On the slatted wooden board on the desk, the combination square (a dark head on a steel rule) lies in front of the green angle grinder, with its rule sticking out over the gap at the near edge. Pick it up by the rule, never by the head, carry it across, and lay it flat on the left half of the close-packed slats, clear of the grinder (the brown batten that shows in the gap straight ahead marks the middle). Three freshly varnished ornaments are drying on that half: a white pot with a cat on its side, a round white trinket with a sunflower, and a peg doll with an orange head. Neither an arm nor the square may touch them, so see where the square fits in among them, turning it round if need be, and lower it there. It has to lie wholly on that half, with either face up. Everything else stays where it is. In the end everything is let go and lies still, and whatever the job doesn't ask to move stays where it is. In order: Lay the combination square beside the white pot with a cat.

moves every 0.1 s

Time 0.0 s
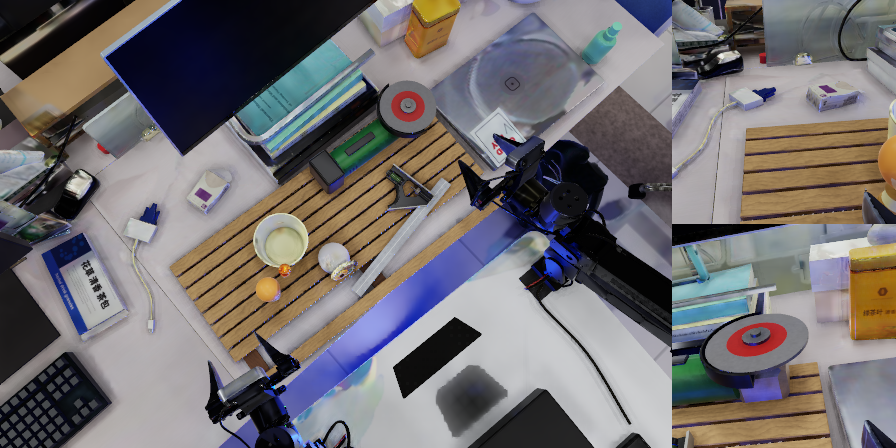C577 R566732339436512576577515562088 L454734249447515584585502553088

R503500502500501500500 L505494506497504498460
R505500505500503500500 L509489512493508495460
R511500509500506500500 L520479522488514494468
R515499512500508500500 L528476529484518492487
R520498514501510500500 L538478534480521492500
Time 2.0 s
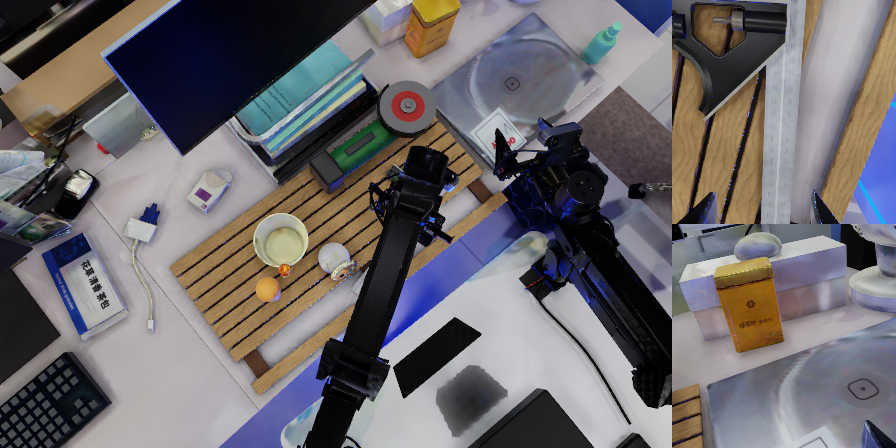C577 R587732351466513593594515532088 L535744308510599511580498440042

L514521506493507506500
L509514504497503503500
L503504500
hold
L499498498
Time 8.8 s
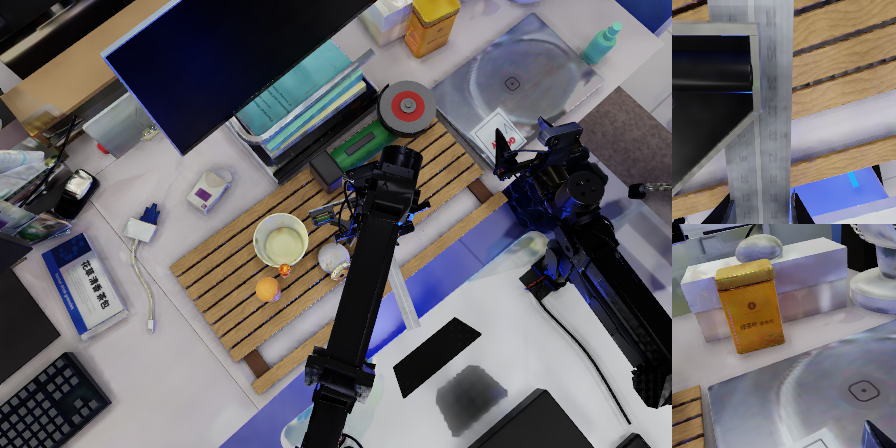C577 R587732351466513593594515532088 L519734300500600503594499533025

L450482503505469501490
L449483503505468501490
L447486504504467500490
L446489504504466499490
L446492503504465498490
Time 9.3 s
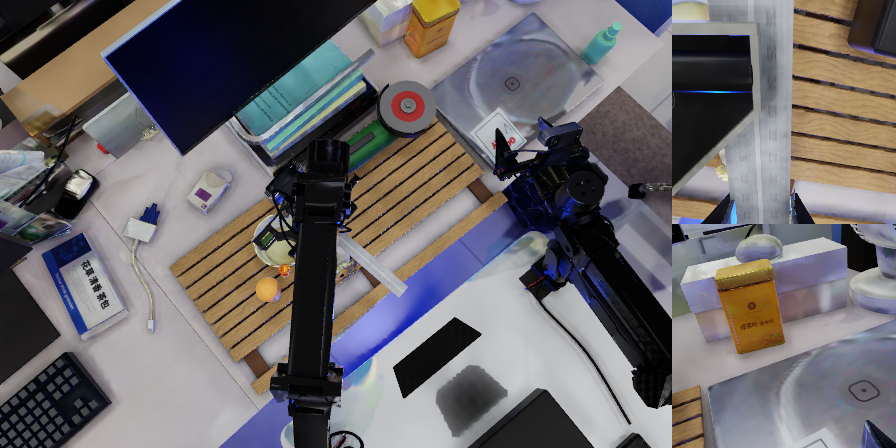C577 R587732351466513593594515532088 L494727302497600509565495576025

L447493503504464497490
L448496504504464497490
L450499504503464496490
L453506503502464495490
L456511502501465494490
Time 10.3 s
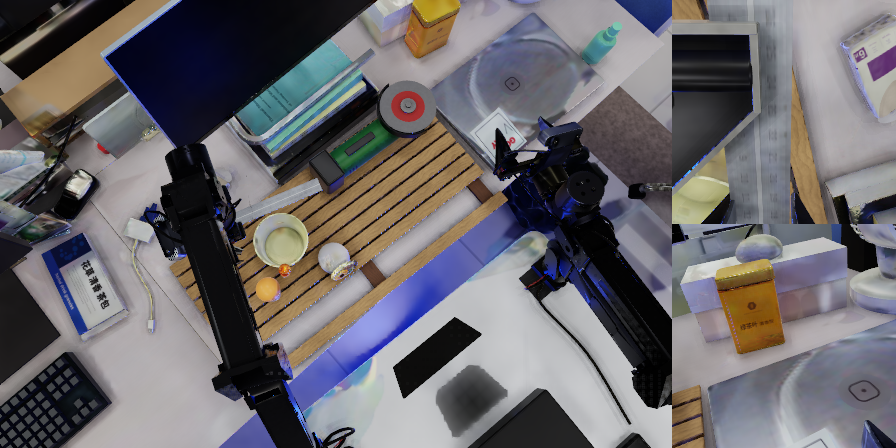C577 R587732351466513593594515532088 L448734303497599510455490589025

L480523501499478493490
L487526502498484495490
L492527503497489496490
L497528502496494498490
L500529500495498499490
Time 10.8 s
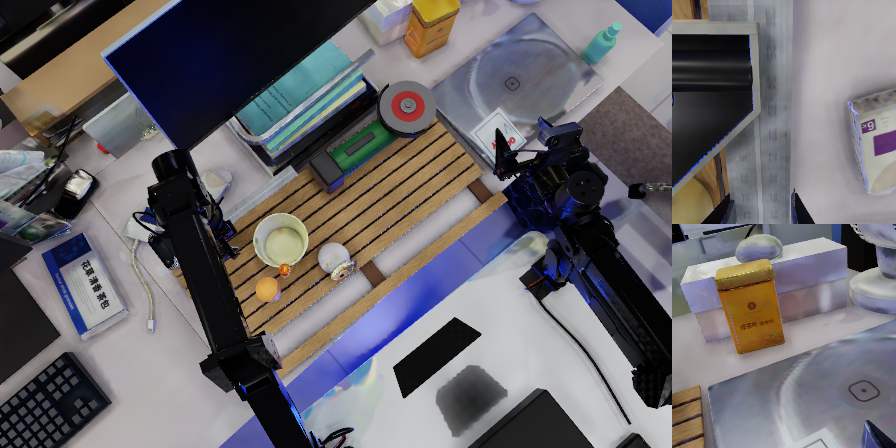C577 R587732351466513593594515532088 L442745303499600505438495578025

L501526499495501500490
L502525500496502500490
L503522500497501500490
L502519500497500500490
L501511499
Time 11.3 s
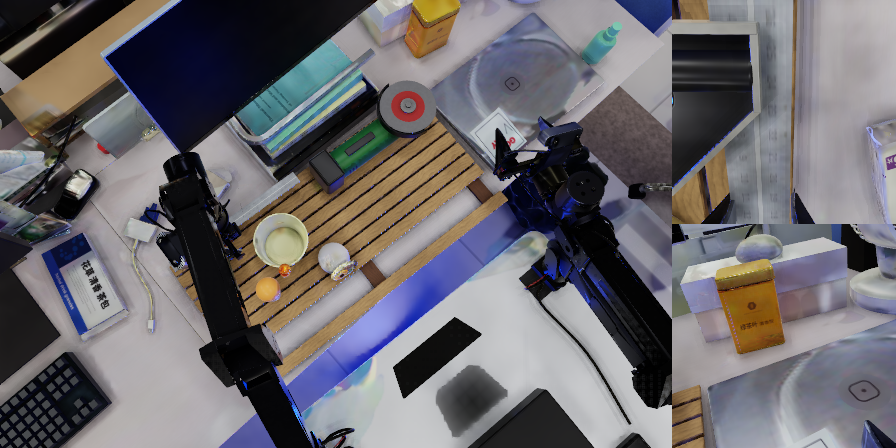C577 R587732351466513593594515532088 L442754304498600502439497579025

L501506498
L501503497
L501503497
L502503497
L501503497
L501502497
L501502498
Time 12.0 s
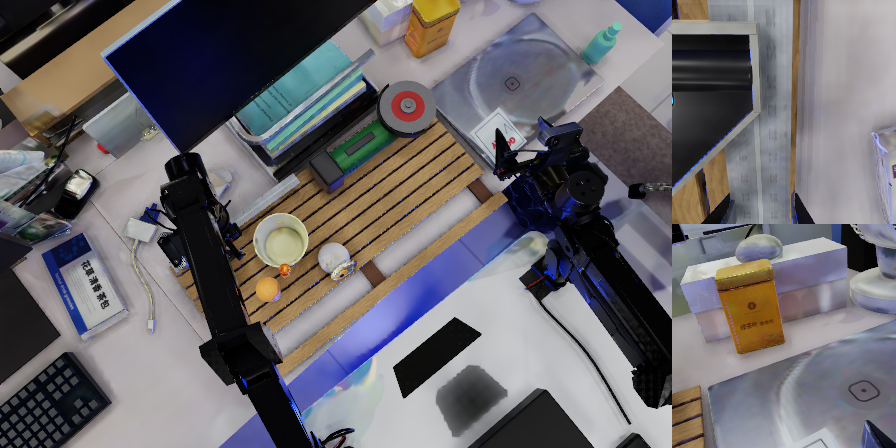C577 R587732351466513593594515532088 L442755304498600500439498579025

hold
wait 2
L499503498
L498506497
L498512498
L497514500501501501490
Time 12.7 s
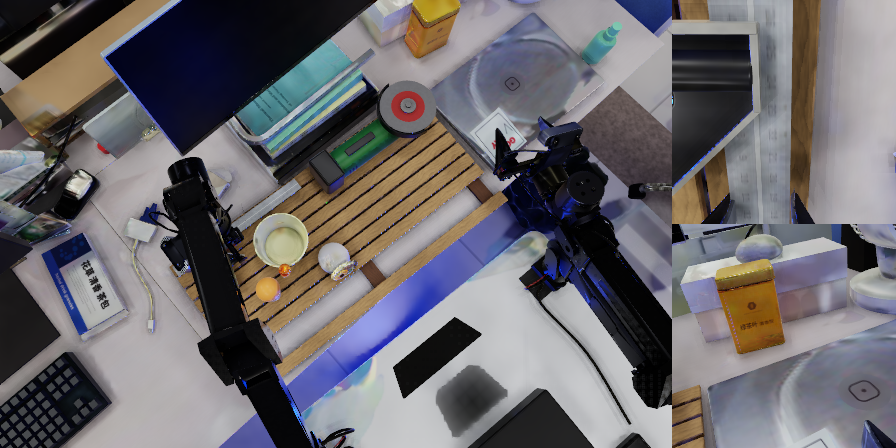C577 R587732351466513593594515532088 L443759302499600498438501579025

L497510502
L497505503
L498503502
L498501501
L498500501
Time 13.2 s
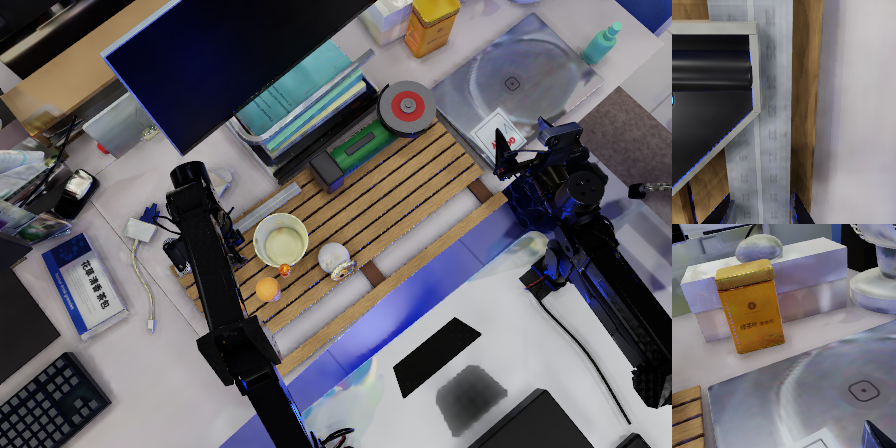C577 R587732351466513593594515532088 L442763302499600499439500579025

hold
hold
hold
hold
hold
hold
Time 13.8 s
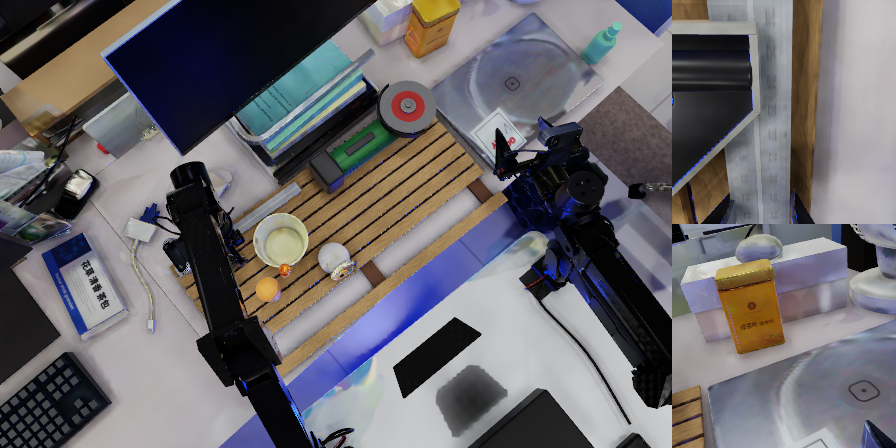C577 R587732351466513593594515532088 L442763302498600499439500579025

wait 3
L499500501500500500514
L499500501500500500511
L499500501500500500508
L503502500
L504502500
L503502500
L503495500
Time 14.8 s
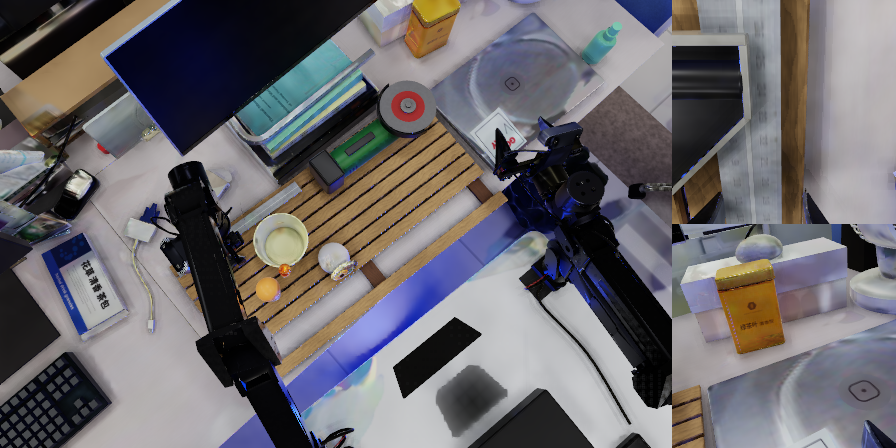C577 R587732351466513593594515532088 L441763302497600500439499580035

L502488499
L499475496500499500500
L497466493
L491460485502500501500
L485457477503500502500
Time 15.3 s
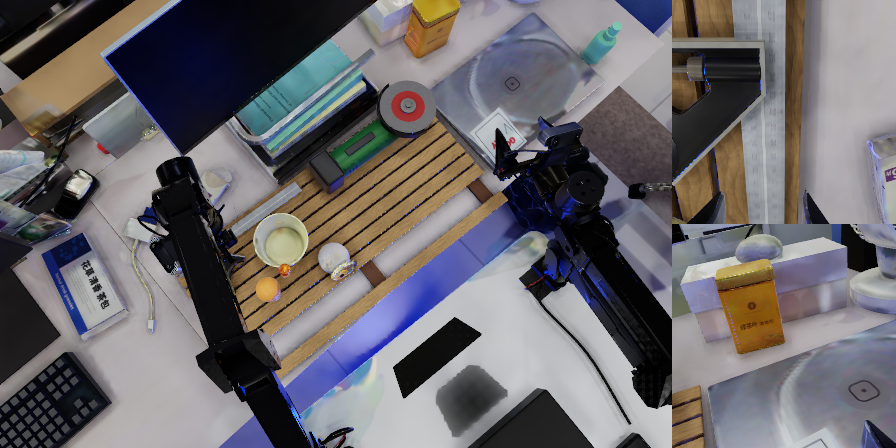C577 R587732351466513593594515532088 L439750300497600501439497579035

L485469478503500502500
L489482482502501502500
L496493491
L498496498
L499498500
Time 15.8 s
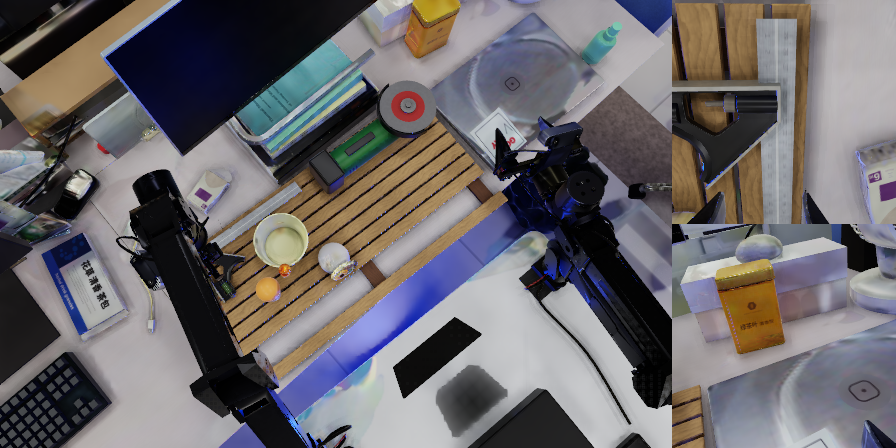C577 R587732351466513593594515532088 L435743294495600503439495579035

hold
L500497500
L500497501
L499498500
hold
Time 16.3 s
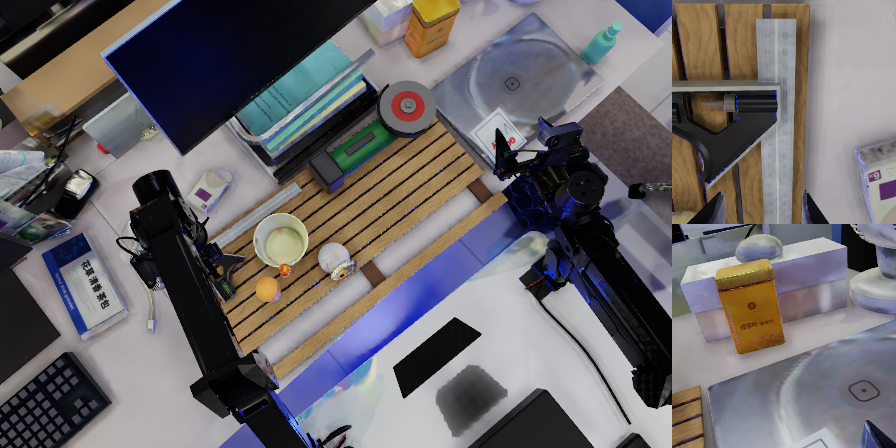C577 R587732351466513593594515532088 L435743294495600504439494579035

hold
hold
hold
hold
hold
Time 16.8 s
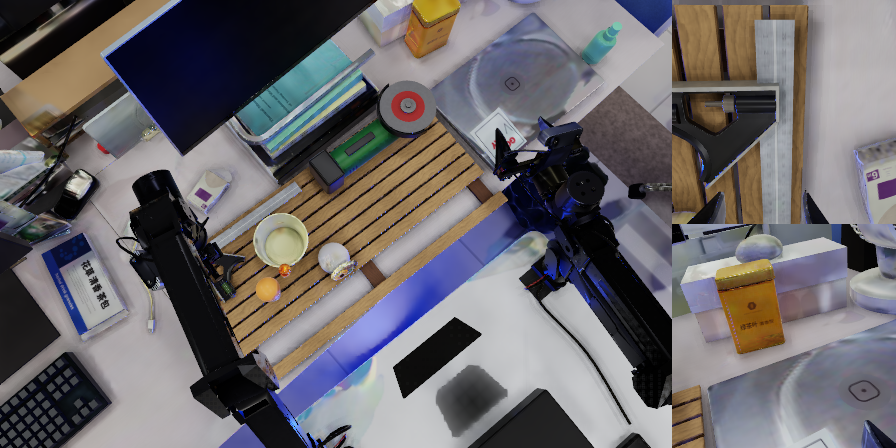C577 R587732351466513593594515532088 L435743294495600504439494579035

hold
hold
hold
hold
hold
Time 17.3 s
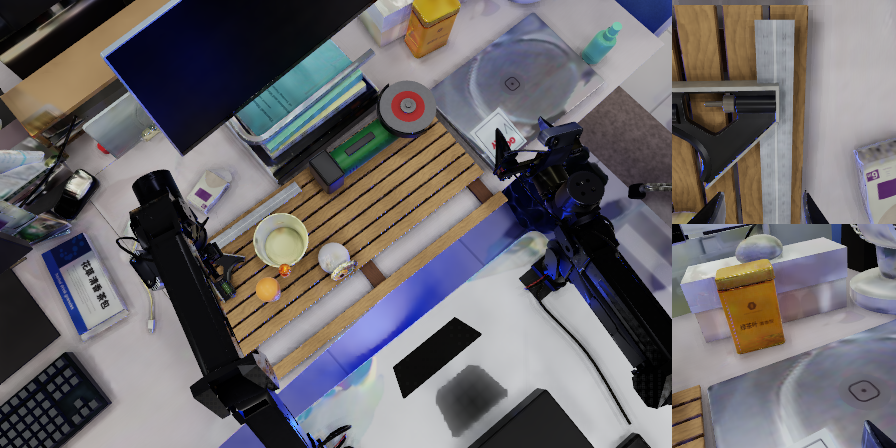C577 R587732351466513593594515532088 L435743294495600504439494579035

hold
hold
hold
hold
hold
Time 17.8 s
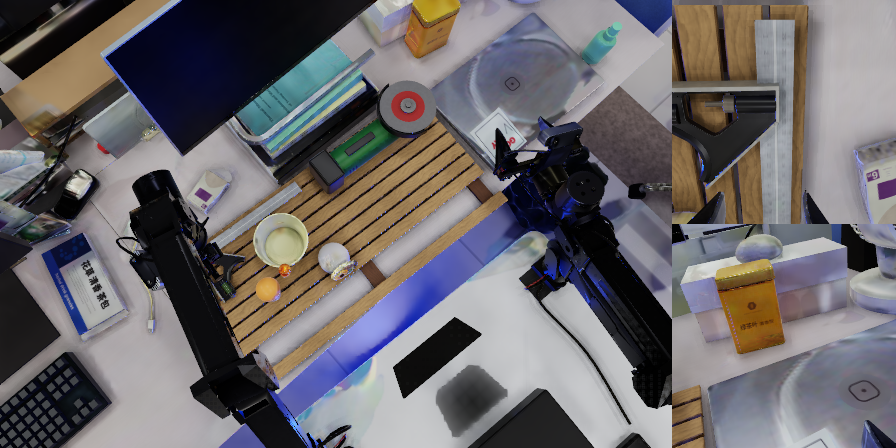C577 R587732351466513593594515532088 L435743294495600504439494579035

done
